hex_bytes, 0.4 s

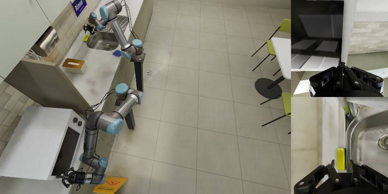R -751 1211 1614, -52 85 10, 83 53 -16, 58. L -586 1088 -8, -81 -58 5, -6 0 -100, 2. Camera 1293, 0 87 49, 100 0 0

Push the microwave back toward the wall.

80080080080080080055F8358077EA800800800FB9
